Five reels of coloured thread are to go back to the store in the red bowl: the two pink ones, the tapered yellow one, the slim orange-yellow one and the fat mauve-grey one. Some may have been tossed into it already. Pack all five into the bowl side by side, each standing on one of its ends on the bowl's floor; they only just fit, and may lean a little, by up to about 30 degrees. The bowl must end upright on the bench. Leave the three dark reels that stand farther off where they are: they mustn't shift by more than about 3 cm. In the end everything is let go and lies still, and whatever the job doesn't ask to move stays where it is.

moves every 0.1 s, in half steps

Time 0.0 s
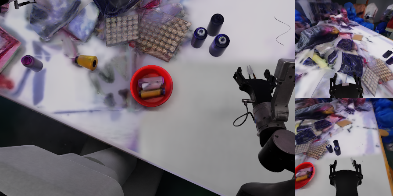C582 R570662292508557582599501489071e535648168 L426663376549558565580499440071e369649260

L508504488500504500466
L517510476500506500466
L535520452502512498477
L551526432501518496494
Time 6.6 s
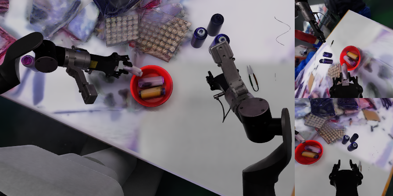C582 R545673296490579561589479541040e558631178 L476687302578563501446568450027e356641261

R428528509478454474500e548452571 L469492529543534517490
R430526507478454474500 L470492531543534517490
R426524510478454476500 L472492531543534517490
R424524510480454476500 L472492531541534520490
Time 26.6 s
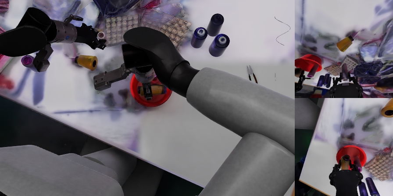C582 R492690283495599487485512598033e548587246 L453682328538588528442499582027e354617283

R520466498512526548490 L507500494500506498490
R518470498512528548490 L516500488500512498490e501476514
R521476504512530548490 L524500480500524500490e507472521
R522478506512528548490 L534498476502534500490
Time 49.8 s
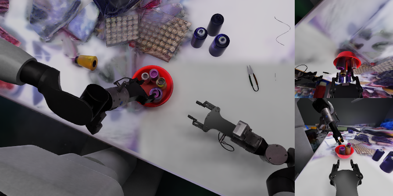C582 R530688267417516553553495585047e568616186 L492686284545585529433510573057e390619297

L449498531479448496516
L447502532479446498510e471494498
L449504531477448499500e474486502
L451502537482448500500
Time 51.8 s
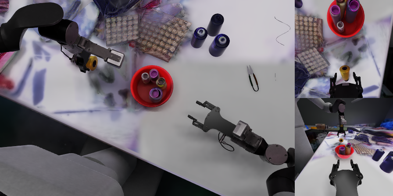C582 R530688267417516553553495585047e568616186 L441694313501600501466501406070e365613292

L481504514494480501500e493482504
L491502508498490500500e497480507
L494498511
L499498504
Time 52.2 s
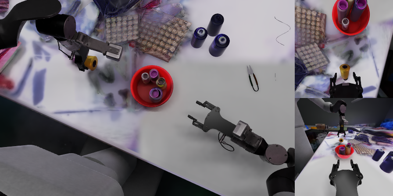C582 R530688267417516553553495585047e568616186 L439695314501600499472499404070e365612292

L499498504
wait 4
L500518500
L497536497502502498500
L498544492
L499542494
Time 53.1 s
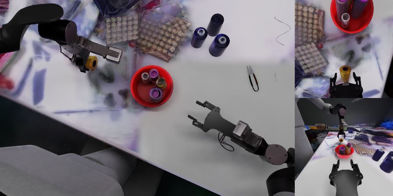C582 R530688267417516553553495585047e568616186 L438701314502600500472501404070e364614291

L502538498e511508502
L505534495e511506504
L502526500
L503522497
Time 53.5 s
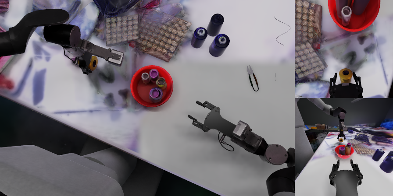C582 R530688267417516553553495585047e568616186 L438707314502600500472501404070e366616291

L501514496498502500470
L501506496498502500470
L502500498500502500481
L503500497500502500484
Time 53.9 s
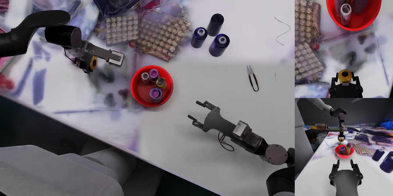C582 R530688267417516553553495585047e568616186 L438708314502600500471500404057e366616291

L503500497500500500484
L502500500500500500484
L503478497500500498490
L507456496499500496490
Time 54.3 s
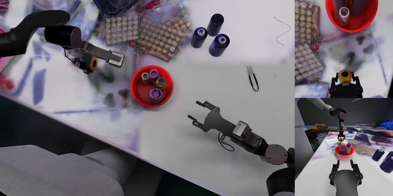C582 R530688267417516553553495585047e568616186 L439706313502600499471500404057e365616291

L523450495501496484490
L538454488502492473490
L553466472502490461490
L568472463502486451490
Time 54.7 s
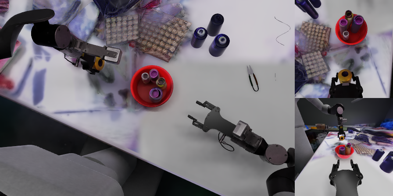C582 R530688267417516553553495585047e568616186 L449697309526597502477508403057e358617285

L572476456501484447490
L572478454499484447490
L568478453499482447490
L564476454501480447490
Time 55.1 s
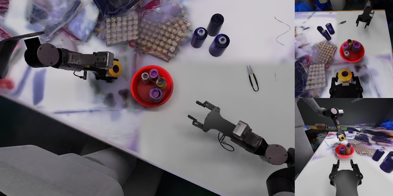C582 R530688267417516553553495585047e568616186 L466691301562578509495515401057e350625273

L555468451499478449490
L547462451499476449490
L537456455499476449490
L530454457497476449490
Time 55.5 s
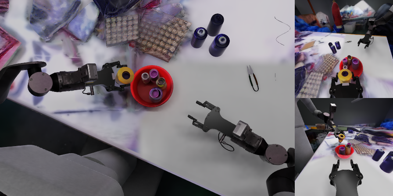C582 R530688267417516553553495585047e568616186 L476681293585548523518514403057e346630260

L529462463497476449490
L531472463497476449490e512548432
L528498467497480460490e525556433
L527512474497482466490
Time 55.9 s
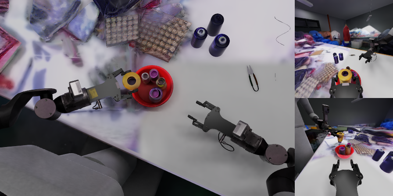C582 R530688267417516553553495585047e568616186 L483675287591517537536505407057e348638249

L521522485497488476490
L518528490497492486490
L510522500499496494490
L506516499
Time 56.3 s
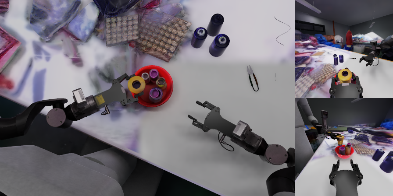C582 R530688267417516553553495585047e568616186 L486679286591509541541500409057e353644244

L502508502
hold
hold
hold
L502504498502500502490
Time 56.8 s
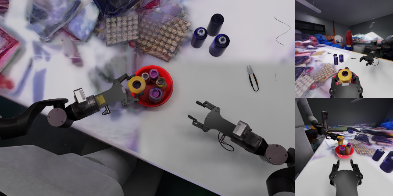C582 R530688267417516553553495585047e568616186 L486680286591509541541501409057e353645244

L499510496
L500512498
L500512500
L500514500
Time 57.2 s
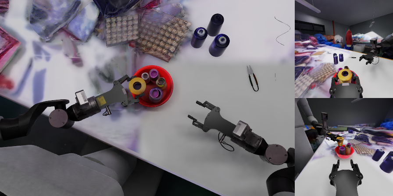C582 R530688267417516553553495585047e568616186 L486682285591509541541501409057e354645244

L500512500
L502512502
L502514502
L502512502
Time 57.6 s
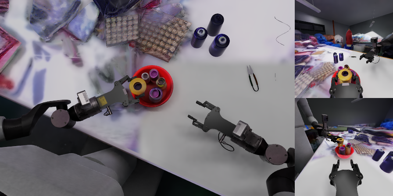C582 R530688267417516553553495585047e568616186 L486685286591510541541501409057e355646243

L502512500
L502512500
L502512500
L502512502
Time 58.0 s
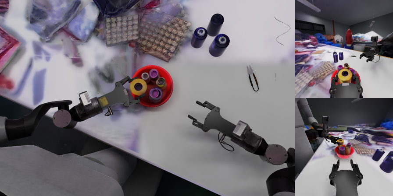C582 R530688267417516553553495585047e568616186 L487688286591510541541501409057e356647243

L504514501
L502512502
L502512502
L502512502
